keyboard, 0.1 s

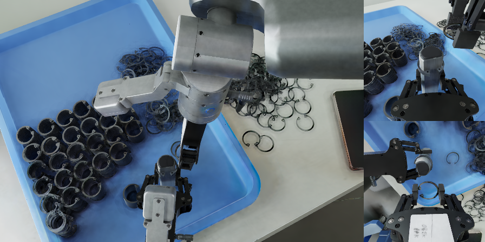R 7 649 268, -12 99 -5, 9 6 99, 34. L -25 734 258, 7 24 97, 100 0 -7, 28. Camera 801, 0 90 44, 100 0 0

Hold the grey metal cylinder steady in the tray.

R> a9 f3 s4 x13 L> a1 x28
